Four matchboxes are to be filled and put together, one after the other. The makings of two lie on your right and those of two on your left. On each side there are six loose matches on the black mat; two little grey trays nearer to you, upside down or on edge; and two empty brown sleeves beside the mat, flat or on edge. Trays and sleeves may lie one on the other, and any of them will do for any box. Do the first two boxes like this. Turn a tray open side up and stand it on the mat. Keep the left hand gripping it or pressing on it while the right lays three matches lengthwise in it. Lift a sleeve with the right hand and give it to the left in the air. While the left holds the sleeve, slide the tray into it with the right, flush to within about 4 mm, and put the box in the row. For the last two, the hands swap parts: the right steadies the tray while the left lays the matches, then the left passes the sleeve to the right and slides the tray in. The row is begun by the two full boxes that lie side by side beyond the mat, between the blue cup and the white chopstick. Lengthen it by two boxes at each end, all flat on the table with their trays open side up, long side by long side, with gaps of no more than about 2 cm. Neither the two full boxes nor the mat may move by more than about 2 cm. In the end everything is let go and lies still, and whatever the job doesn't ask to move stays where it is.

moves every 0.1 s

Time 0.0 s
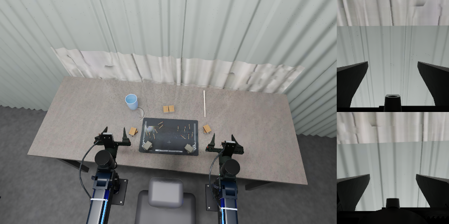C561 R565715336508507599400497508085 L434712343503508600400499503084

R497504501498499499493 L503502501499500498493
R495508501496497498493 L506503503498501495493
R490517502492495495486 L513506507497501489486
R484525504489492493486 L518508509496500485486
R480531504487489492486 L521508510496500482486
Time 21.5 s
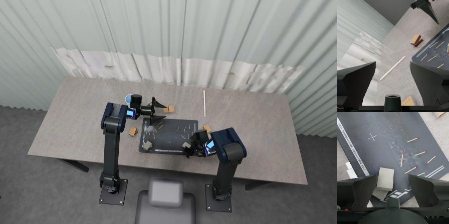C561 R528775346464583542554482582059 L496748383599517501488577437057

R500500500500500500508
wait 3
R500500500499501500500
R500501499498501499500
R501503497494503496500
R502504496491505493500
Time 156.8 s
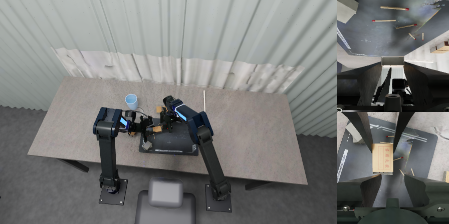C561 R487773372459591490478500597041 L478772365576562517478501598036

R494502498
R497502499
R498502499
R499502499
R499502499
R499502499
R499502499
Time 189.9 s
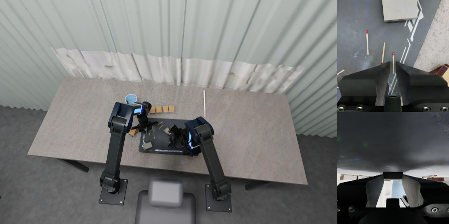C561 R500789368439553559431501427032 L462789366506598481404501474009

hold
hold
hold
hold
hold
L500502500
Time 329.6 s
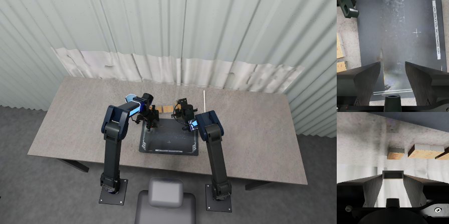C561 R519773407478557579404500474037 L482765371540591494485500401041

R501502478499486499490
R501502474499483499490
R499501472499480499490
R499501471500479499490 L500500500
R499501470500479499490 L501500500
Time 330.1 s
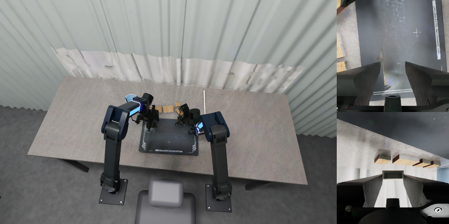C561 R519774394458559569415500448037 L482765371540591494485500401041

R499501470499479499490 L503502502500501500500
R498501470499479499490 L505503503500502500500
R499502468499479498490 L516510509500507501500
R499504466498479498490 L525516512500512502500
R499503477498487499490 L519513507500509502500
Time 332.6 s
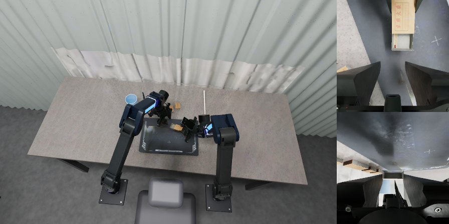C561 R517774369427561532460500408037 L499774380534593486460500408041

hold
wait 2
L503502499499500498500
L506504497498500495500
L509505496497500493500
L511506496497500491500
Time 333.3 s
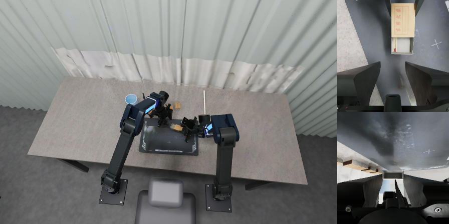C561 R517774368427561532460500408037 L501776379537591484460500408041

L511503496498499494500
L510500497499499496500
L510499497
L511498496
L510498496
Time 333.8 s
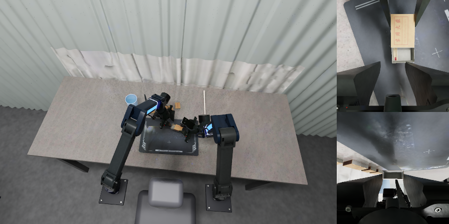C561 R517774368427561532460500408037 L505777377541589482460500408041

L510497497
L507497499
L507497499
L508497499
L507496499
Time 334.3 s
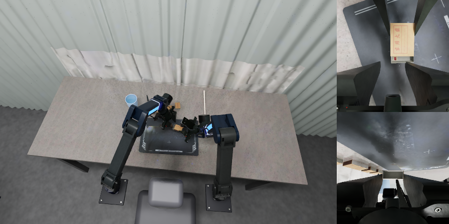C561 R517774368427561531460500408037 L507777376541589482460500408041

L507496499
L507496499
L506496500
L504497501
L502497502
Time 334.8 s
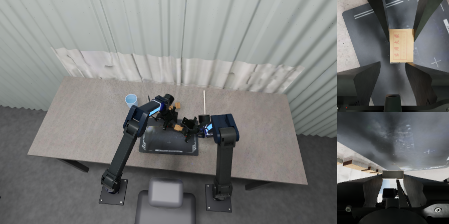C561 R517774368427561531460500408037 L509777375542589481460499408041

L501497502
L501497502
L501497502
L501497501
L501497501
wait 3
L497500501
L494500503
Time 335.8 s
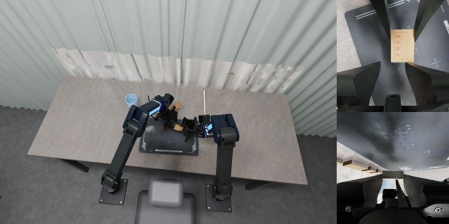C561 R517774368427561531460500408037 L509776375543589482461500408041

L481500504
L470500505
L462497501
L462493496
L466492494
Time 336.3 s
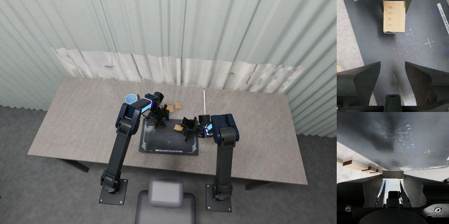C561 R517774368427561531460500408037 L495774377543588483463500407041

L467490491
L466489487
L466488486
L478493491
L480494491
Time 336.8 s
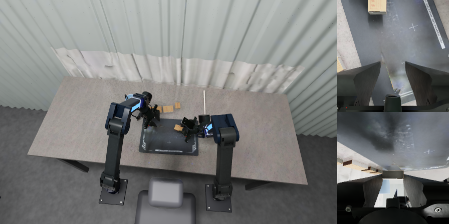C561 R517774368427561531460500408037 L481769373543588483462501407041

L481493489
L480492490
L482494492
L485496492
L489497493
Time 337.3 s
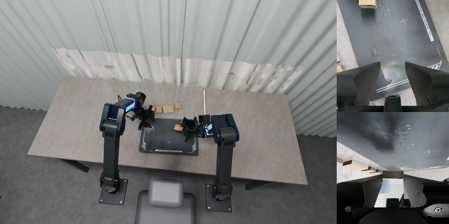C561 R517774368427561531460500408037 L474765370544588483462501407041

L491497494
L492498494
L491498494
L491498494
L491498495
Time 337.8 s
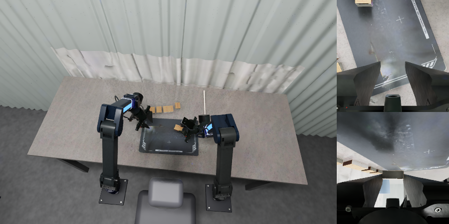C561 R517774368427561531460500408037 L471764368544588483462501408041

L494499496
L496500496
L497501497
L497501497
L498501498
L498501498
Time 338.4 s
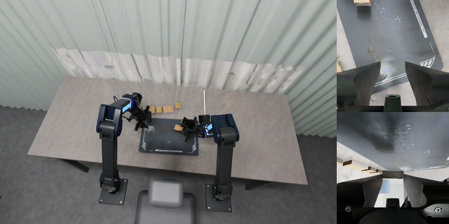C561 R517774368427561531460500408037 L470763368544588483462501408041

L498501498
hold
hold
hold
hold
R501499504500503500490
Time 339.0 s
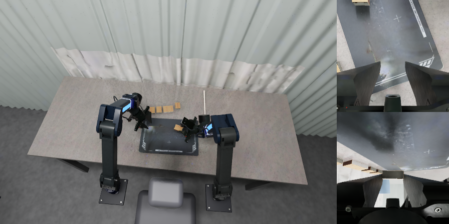C561 R517774368427561531460500408037 L470763368543588482461500408041

R502499509500506500490
R505500520501512500490
R506500528501517501490
R507500534502521501490
R507499537502523501490
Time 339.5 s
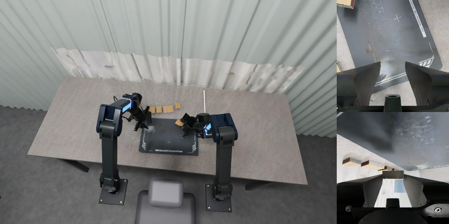C561 R519774378435560547442501419037 L470763367543588482461500408041

R508499538502524502490
R509499538502525502490
R510500538502525502490
R510500538502524502490
R510501537502524502490
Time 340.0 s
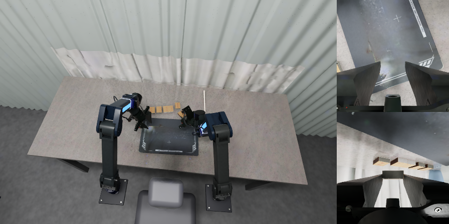C561 R522775394455557569417501444037 L470763367543588482461500408041

R510502536502524502490
R510504535503525502490
R510505533503523502490
R508503523502517501490
R508504518501514501490
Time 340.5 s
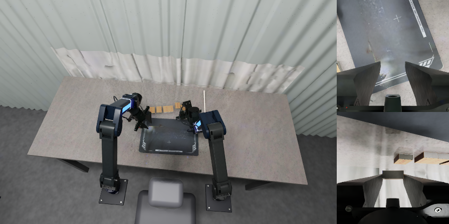C561 R525777408476554581404500471037 L470763367543588482461500408041

R507507516501514501490
R507509514501513501490
R506506510501510500490
R505505507501507500490
R504506505501506500490
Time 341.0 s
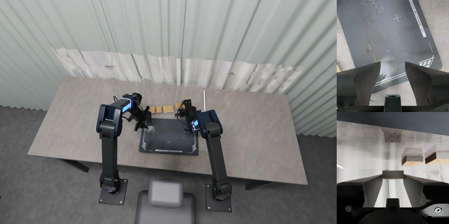C561 R527780412486553584401500484037 L470763367543588482461500408041

R504507504501506500490
R504506505501506500490
R503502505501504500490
R503502504501503500490
R503504503501503499490
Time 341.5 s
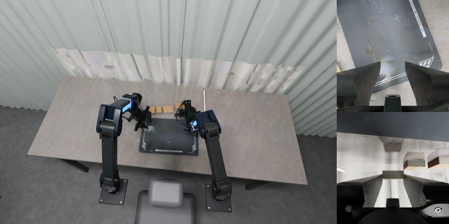C561 R527783413489553584401499488037 L470763367543588482461500408041

R503504502
R503501502
R503498503
R503498503
R503498503
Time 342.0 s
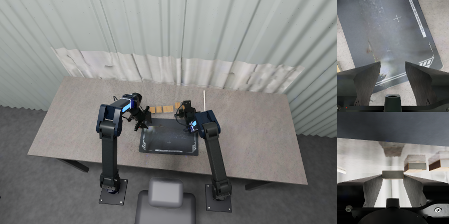C561 R527784413490553584401500489037 L470763367543588482461500408041

R502499502
hold
hold
hold
hold
R500503500
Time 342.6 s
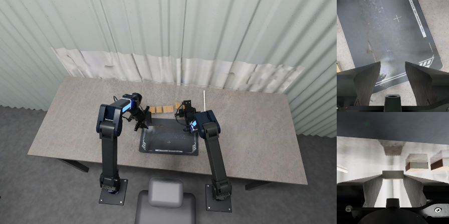C561 R528784413491552585401500490037 L470763367543588482461500408041

R499506500
R499508499
R499508500
R499507500
R499505500
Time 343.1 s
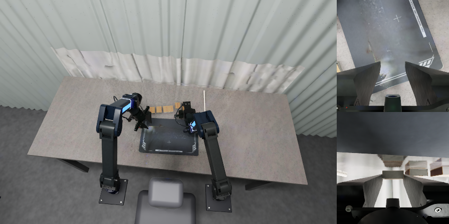C561 R527788413491553585401500490037 L470763367543588482461500408041

R499505500
R499506501
R500504500
hold
R500502499
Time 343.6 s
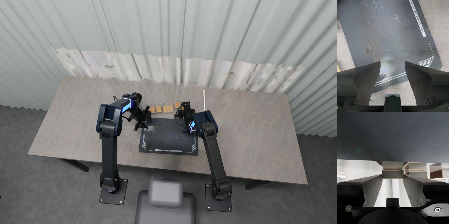C561 R527789414491552585401500490037 L470763367543588482461500408041

R500502499
R500502499
R500502499
R500502499
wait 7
R500501499500500500514
R500501499500500500507
hold
R500496502
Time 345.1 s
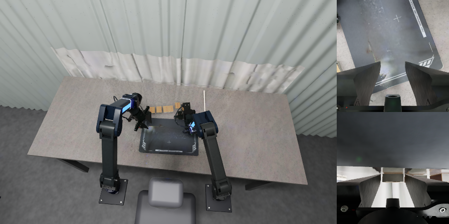C561 R527791413492553584401500490044 L470763367543588482461500408041

R499493501
R499491501
R498487501
R498485500
R498484499
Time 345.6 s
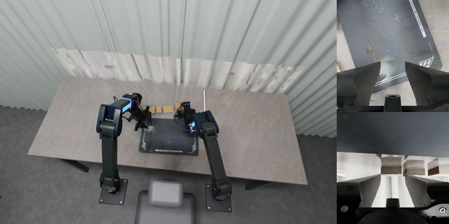C561 R526787412491552585401500490044 L470763367543588482461500408041

R498485498
R499489499
R500492500
R501496500
R501497500
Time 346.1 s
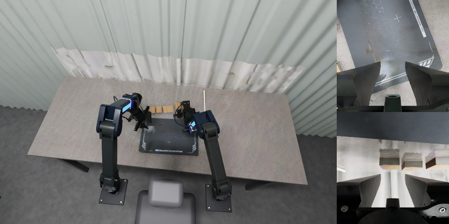C561 R525783412491552585401500490044 L470763367543588482461500408041

R501497501
R501497501
R500497501
R500497501
R500497501
R500498501
hold
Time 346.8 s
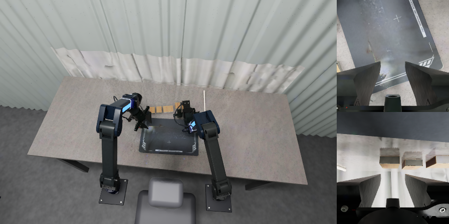C561 R526783412492552585401500490044 L470763367543588482461500408041

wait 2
R494500503498500500500
R487501505496501500500
R482503506495501500500
R484506504494501499500
R488509503494502499500
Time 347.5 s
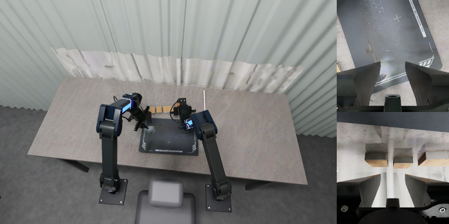C561 R520782415492556583400500491044 L470763367543588482461500408041

R492509502495502499500
R493507501496501499500
R494506502497501499500
R496505501
R497506500498501500500
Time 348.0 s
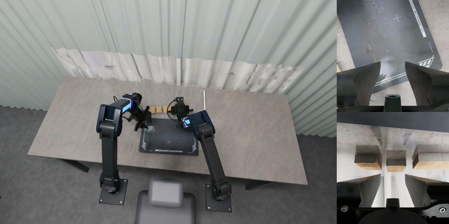C561 R516784416494560580400500493044 L470763367543588482461500408041

R496507501497501500500
R495508502
R496507500
R499505499
R500503500
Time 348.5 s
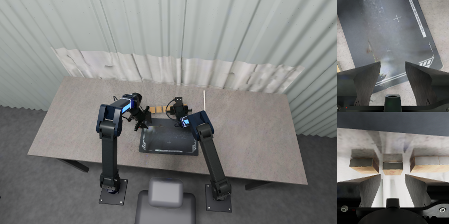C561 R515786416494561579400500493044 L470763367543588482461500408041

R500502500
R501502500
R500502500
R500502500
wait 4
R500503500
R500506499
